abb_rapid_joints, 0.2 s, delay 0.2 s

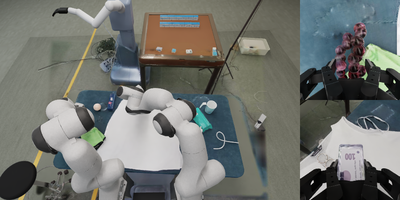R joints 25 39 13 -95 -53 121 78, 609 57 110, 34 -46 -82, -81 -59 -1, 45. L joints 21 10 14 -142 -7 151 12, 385 526 93, 0 -2 -100, -27 -96 2, 58. Camera -118 -31 1212, 55 4 -83, 3 -100 -2
T_ROB_R: MoveAbsJ [25.5,38.6,13.2,-95.1,-52.5,120.5,78.0], vmax, fine, tool0;
T_ROB_R: g_MoveTo 44.6;
T_ROB_L: MoveAbsJ [21.0,10.4,14.1,-142.0,-6.9,151.3,11.9], vmax, fine, tool0;
T_ROB_L: g_MoveTo 58.1;

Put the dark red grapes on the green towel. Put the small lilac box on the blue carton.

T_ROB_R: MoveAbsJ [28.9,43.8,14.5,-87.9,-56.4,123.5,68.7], vmax, fine, tool0;
T_ROB_R: g_MoveTo 4.6;
T_ROB_L: MoveAbsJ [19.7,1.5,15.3,-152.7,-1.1,153.9,6.4], vmax, fine, tool0;
T_ROB_L: g_MoveTo 18.0;
